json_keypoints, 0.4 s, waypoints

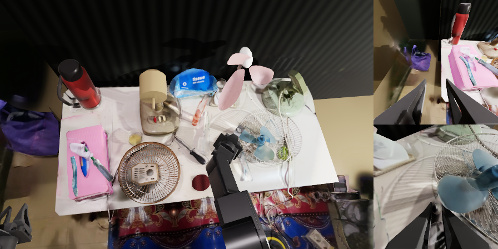R 651 -290 13, 57 -47 -67, -64 -77 1, 19. L 421 430 188, 88 8 -47, 10 -100 1, 40. Camera 363 -2 967, 35 -10 -93, -8 -99 8
{"right": {"points": [583.5, -233.4, 93.9, 664.0, -275.2, 12.9, 638.9, -305.5, 13.1]}, "left": {"points": [315.1, 419.6, 244.1, 423.5, 399.5, 187.8, 417.6, 459.7, 187.5]}}

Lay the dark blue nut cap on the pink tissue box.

{"right": {"points": [512.2, -162.3, 188.3, 602.6, -175.6, 108.7, 590.7, -207.0, 107.6]}, "left": {"points": [315.1, 419.6, 244.1, 423.6, 398.8, 187.8, 417.5, 460.4, 187.3]}}
